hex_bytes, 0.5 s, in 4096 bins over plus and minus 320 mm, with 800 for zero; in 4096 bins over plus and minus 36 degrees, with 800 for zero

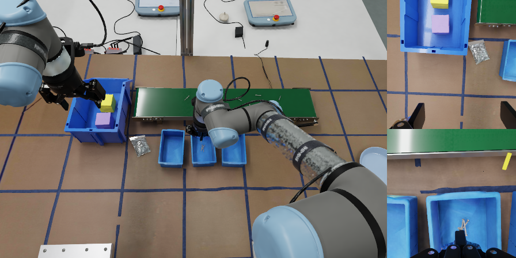R 53 907 430, 0 100 0, 100 0 0, 2. L -298 609 381, 1 100 1, 100 -1 7, 88. Camera 915, 2 89 46, 100 -2 0

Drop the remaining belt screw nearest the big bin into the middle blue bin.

80A7FA8068027FE7ECFFF800800800800800800000
